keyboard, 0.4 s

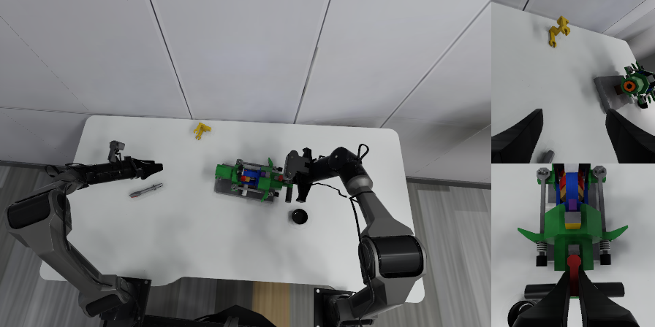R 128 833 291, -50 86 10, 19 0 98, 8. L -305 869 352, 81 48 35, 59 -68 -44, 70. Camera 958, -1 92 38, 100 1 0

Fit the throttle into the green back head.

R> d2 r1 w2 i1 e1 z22
